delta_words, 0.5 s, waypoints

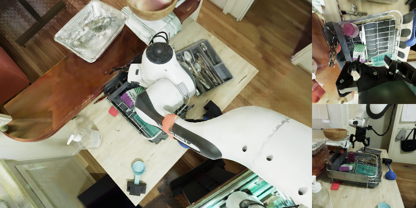R -25 690 239, -9 100 4, 59 9 -81, 84. Camera 915, 0 97 26, 100 0 0

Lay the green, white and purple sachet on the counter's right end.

R left 66 down 40 away 21 tipaway 4 cw 2 tipleft 1 close 1
